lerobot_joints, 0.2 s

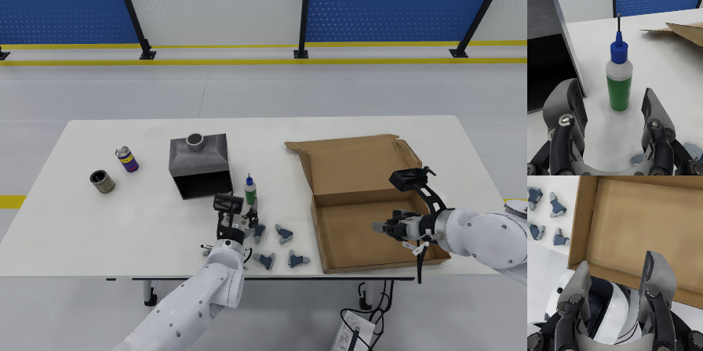R joints 23 -19 -40 -114 18 15 25, 439 -236 173, 47 39 -79, 32 -91 -26, 54. L joints 66 -72 -40 -74 57 29 12, 556 96 90, 98 -17 -12, -17 -98 -2, 62. Camera 145 25 774, 58 2 -81, 1 -100 -2
{"right_j1.pos": 23.2, "right_j2.pos": -18.7, "right_j3.pos": -40.4, "right_j4.pos": -114.3, "right_j5.pos": 18.0, "right_j6.pos": 14.7, "right_j7.pos": 24.7, "right_grip.pos": 45, "left_j1.pos": 66.4, "left_j2.pos": -72.5, "left_j3.pos": -40.0, "left_j4.pos": -74.3, "left_j5.pos": 56.9, "left_j6.pos": 28.5, "left_j7.pos": 11.6, "left_grip.pos": 51}

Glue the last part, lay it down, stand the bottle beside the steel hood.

{"right_j1.pos": 23.2, "right_j2.pos": -18.7, "right_j3.pos": -40.4, "right_j4.pos": -114.3, "right_j5.pos": 18.0, "right_j6.pos": 14.7, "right_j7.pos": 24.7, "right_grip.pos": 46, "left_j1.pos": 71.0, "left_j2.pos": -66.1, "left_j3.pos": -40.2, "left_j4.pos": -84.7, "left_j5.pos": 56.7, "left_j6.pos": 30.5, "left_j7.pos": 9.4, "left_grip.pos": 52}
